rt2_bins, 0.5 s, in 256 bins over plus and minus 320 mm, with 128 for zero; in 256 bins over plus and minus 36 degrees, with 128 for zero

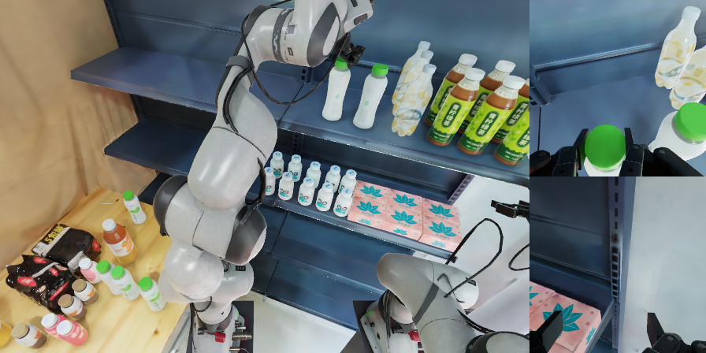R 240 -657 413, 85 0 -53, 0 -100 0, 88. L 439 -72 791, 56 -44 -70, -61 -79 1, 41. Camera -352 166 1118, 71 -2 -71, -1 -100 2

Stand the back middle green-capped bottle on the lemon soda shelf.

0 128 128 128 128 128 128 0 128 128 128 129 127 129 52
